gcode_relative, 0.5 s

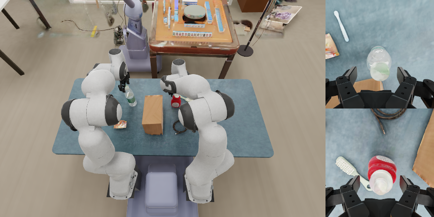R 553 -101 156, -2 -3 -100, -29 96 -2, 70. L 561 273 224, -1 1 -100, 98 -22 -1, 70. Camera -185 -37 1224, 50 3 -87, 4 -100 -1

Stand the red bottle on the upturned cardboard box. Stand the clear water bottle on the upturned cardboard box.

T1 G91 G1 X0.1 Y-0.3 Z0.2 A-0.1 B-0.2 C-0.1 S6.8
T2 G91 G1 X-0.1 Y0.3 Z0.2 A-0.1 B0.1 C0.1 S6.8
